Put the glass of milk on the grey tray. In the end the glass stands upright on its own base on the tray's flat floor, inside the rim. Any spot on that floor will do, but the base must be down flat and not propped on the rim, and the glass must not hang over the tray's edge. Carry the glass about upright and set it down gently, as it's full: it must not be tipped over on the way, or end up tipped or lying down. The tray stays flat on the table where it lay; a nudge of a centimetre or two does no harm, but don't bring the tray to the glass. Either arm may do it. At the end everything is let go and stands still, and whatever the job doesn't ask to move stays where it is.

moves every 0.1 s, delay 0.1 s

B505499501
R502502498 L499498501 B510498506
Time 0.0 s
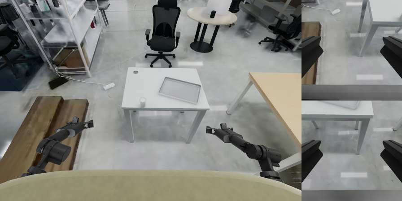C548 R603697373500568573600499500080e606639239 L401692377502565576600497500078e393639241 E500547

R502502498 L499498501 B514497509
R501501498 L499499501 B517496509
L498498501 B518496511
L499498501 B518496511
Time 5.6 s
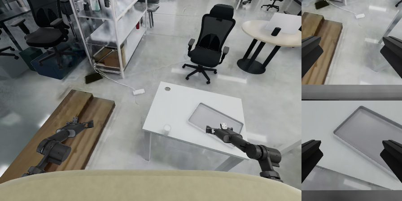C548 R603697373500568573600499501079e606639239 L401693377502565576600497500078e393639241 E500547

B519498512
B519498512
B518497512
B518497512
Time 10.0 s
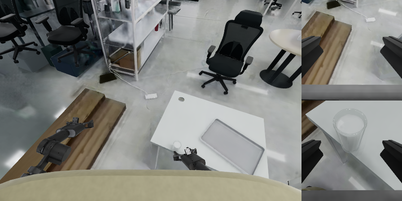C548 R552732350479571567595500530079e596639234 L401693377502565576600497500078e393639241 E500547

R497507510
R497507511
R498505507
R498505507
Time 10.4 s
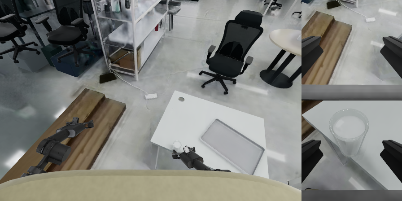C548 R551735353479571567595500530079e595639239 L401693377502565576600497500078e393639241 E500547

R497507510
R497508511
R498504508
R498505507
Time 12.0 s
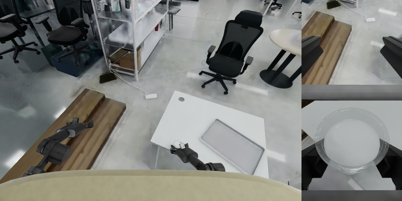C548 R548743363479570568595499531053e594636257 L401693377502565576600497500078e393639241 E500547

R500500499500500500460
R500494500
R500489500
R500486500
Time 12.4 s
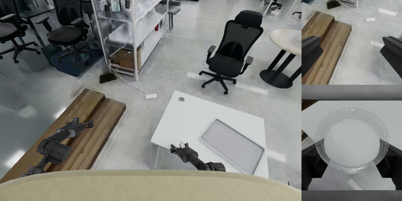C548 R548741363478570568595500531053e594637255 L401693377502565576600497500078e393639241 E500547

R500486499
R500492499
R500492500
R500487500
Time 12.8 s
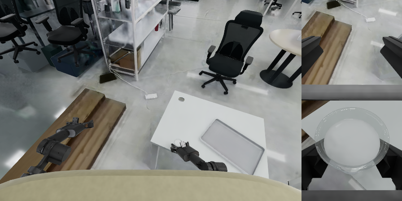C548 R548737362478571567595500531053e593638249 L401693377502565576600497500078e393639241 E500547

R500486500
R500487499
R500491500
R500497500
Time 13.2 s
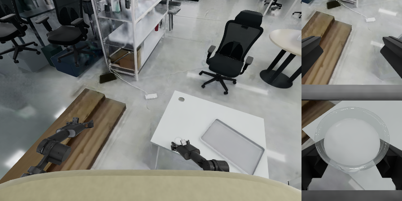C548 R548731363478570568595500531053e592638246 L401693377502565576600497500078e393639241 E500547

hold
hold
hold
hold
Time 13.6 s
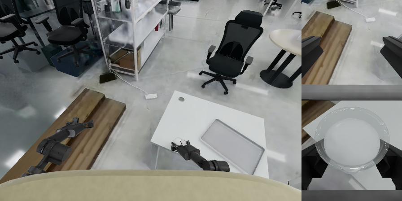C548 R548731362478571567595500531053e593638245 L401693377502565576600497500078e393639241 E500547

hold
R522503503499504500490e506500500
R579508508497515500490e520501498
R643508510496527500490e534501495
R682497507497532499490e543500493
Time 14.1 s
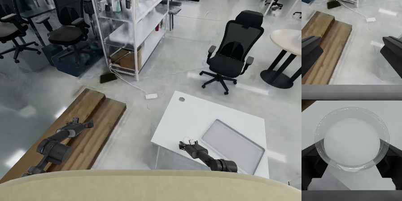C548 R572733365489573568599501515053e597639244 L401693377502565576600497500078e393639241 E500547

R609493502499519499490e527499496
R601483499502518499490e526497496
R627472497503522499490e532496495
R600473497503516498490e526496497
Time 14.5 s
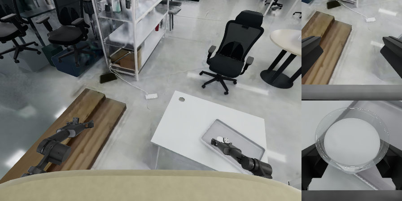C548 R629728366514573567598500479053e610638242 L401693377502565576600497499078e393639241 E500547

R535488498502506500490e510498498
R505499498
hold
hold
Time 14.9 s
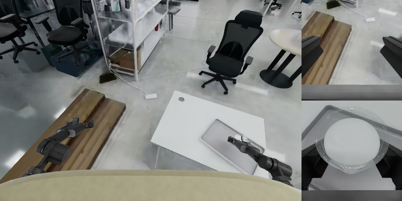C548 R646723365521571567595500470053e616637242 L401693377502565576600497499078e393639241 E500547

hold
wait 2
R501506500
R500512500
R500513500
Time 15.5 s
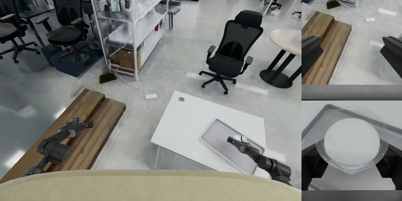C548 R647725365522571567595501469053e616637242 L401693377502565576600497499078e393639241 E500547

R500513501
R500512501
R500511501
R500511501
